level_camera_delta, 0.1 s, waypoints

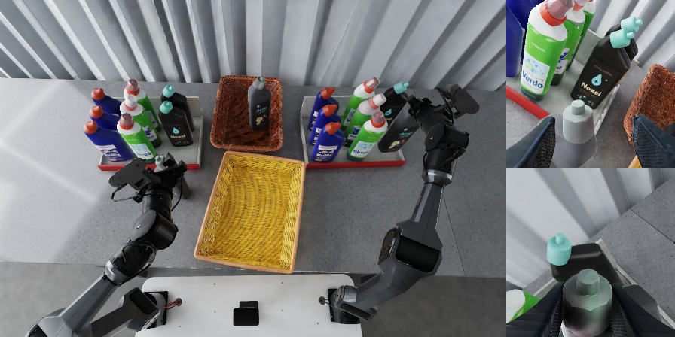R 479 647 510, 22 51 83, 77 44 -47, 31. L -230 645 321, -24 48 84, 82 -36 44, 57. Camera 926, 1 90 44, 100 -1 0

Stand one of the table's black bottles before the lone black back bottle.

R504485497504501495469 L500503505499500503499
